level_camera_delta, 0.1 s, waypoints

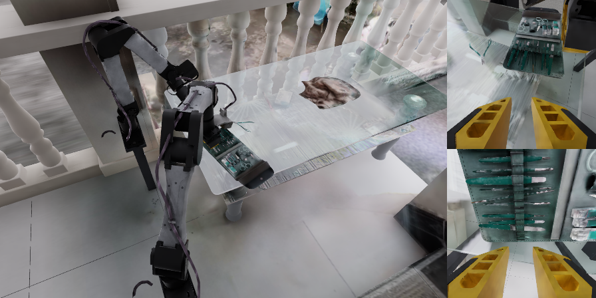R -57 748 671, 3 100 2, 62 -1 -79, 29. L -91 745 817, 62 57 -53, -64 -2 -77, 24. Camera 791, 0 76 65, 100 0 0

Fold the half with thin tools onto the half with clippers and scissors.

R500501500500500500499 L500500501501500500500
